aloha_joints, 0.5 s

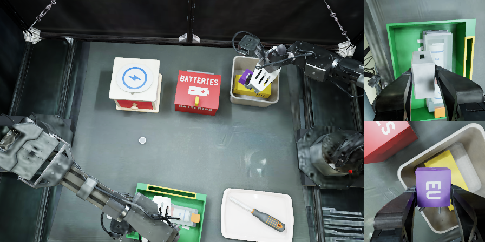R joints -43 -8 34 7 47 -12, 220 -202 126, 12 27 -96, 83 -55 -5, 42. L joints -28 31 -18 -2 89 159, -225 81 100, 8 24 -97, 99 -14 5, 27. Camera -182 12 923, 30 0 -95, 4 -100 1
[-0.495, 0.543, -0.308, -0.036, 1.558, 2.767, 0.38, -0.746, -0.144, 0.597, 0.129, 0.821, -0.218, 0.58]

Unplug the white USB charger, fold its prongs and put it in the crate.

[-0.506, 0.599, -0.279, -0.085, 1.466, 2.766, 0.20, -0.782, -0.062, 0.627, 0.026, 0.694, -0.166, 0.41]
